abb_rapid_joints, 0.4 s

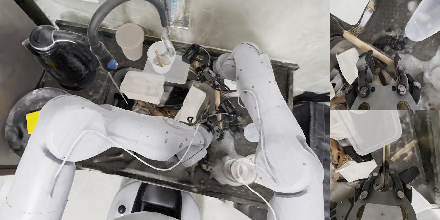R joints 14 -89 -52 -31 29 -42 38, 619 -48 124, 18 41 -90, 91 -41 0, 5. L joints 155 97 -139 -94 -50 29 11, 434 -159 131, 54 -51 -67, -69 -72 0, 53. Camera 245 19 859, 26 5 -96, 20 -98 0
T_ROB_R: MoveAbsJ [13.5,-89.4,-51.5,-31.2,29.2,-42.0,38.2], vmax, fine, tool0;
T_ROB_R: g_MoveTo 5.1;
T_ROB_L: MoveAbsJ [154.7,96.5,-138.9,-93.9,-50.4,29.4,10.7], vmax, fine, tool0;
T_ROB_L: g_MoveTo 52.7;

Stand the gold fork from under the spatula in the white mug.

T_ROB_R: MoveAbsJ [13.7,-89.1,-51.0,-31.8,31.7,-36.8,40.0], vmax, fine, tool0;
T_ROB_R: g_MoveTo 0.0;
T_ROB_L: MoveAbsJ [154.5,96.4,-138.9,-94.0,-50.5,29.4,10.8], vmax, fine, tool0;
T_ROB_L: g_MoveTo 52.4;
